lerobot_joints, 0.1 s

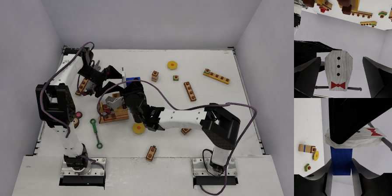R joints 65 104 64 23 45 -73, 326 63 227, 91 34 -23, 22 7 97, 32. L joints -3 108 93 -80 50 -95, 335 140 216, -12 -75 -65, 97 5 -24, 81. Camera -167 21 965, 49 -1 -87, 0 -100 1
{"right_j1.pos": 64.8, "right_j2.pos": 104.0, "right_j3.pos": 63.5, "right_j4.pos": 23.2, "right_j5.pos": 44.6, "right_j6.pos": -73.4, "right_grip.pos": 35, "left_j1.pos": -2.6, "left_j2.pos": 108.3, "left_j3.pos": 93.0, "left_j4.pos": -80.5, "left_j5.pos": 49.5, "left_j6.pos": -95.0, "left_grip.pos": 88}

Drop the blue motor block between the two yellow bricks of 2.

{"right_j1.pos": 64.8, "right_j2.pos": 104.0, "right_j3.pos": 63.5, "right_j4.pos": 23.2, "right_j5.pos": 44.6, "right_j6.pos": -73.4, "right_grip.pos": 0, "left_j1.pos": -4.5, "left_j2.pos": 105.7, "left_j3.pos": 91.4, "left_j4.pos": -76.8, "left_j5.pos": 49.5, "left_j6.pos": -97.6, "left_grip.pos": 88}
